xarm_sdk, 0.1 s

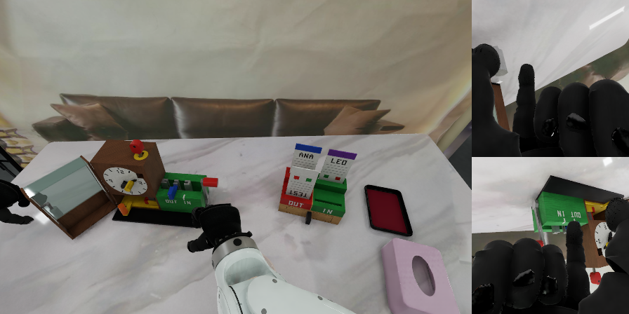R 414 77 133, 7 72 -69, -100 10 0, 32, tips -8 -137 186, 1 -176 180, -8 -135 90, 7 -131 85, 13 -128 73. L 509 536 86, 8 -23 -97, 100 3 7, 30, tips -27 139 182, -24 175 174, -19 137 89, -7 134 77, 6 123 69. Camera 169 -13 617, 71 0 -70, -1 -100 -1
right.set_servo_cartesian([414.0, 77.3, 133.0, 179.9, 46.7, -95.6])
right.set_gripper_position(288)
right.move_thumb(-8.1, -136.9, 185.7)
right.move_index(1.3, -176.4, 180.5)
right.move_middle(-8.1, -135.2, 90.2)
right.move_ring(6.6, -131.4, 85.2)
right.move_little(13.2, -127.8, 73.2)
left.set_servo_cartesian([508.5, 535.9, 85.6, 175.8, 13.5, 90.9])
left.set_gripper_position(267)
left.move_thumb(-27.1, 138.7, 181.7)
left.move_index(-23.6, 174.7, 173.5)
left.move_middle(-18.6, 137.1, 88.7)
left.move_ring(-7.3, 133.6, 77.5)
left.move_little(6.2, 123.3, 68.9)

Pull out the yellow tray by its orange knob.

right.set_servo_cartesian([448.4, 143.4, 114.7, 179.9, 47.6, -96.0])
right.set_gripper_position(315)
right.move_thumb(-7.6, -137.1, 185.5)
right.move_index(1.5, -175.9, 180.2)
left.set_servo_cartesian([438.6, 560.9, 93.9, 170.2, 3.8, 81.9])
left.set_gripper_position(300)
left.move_thumb(-26.5, 139.2, 181.5)
left.move_index(-23.2, 174.0, 173.2)
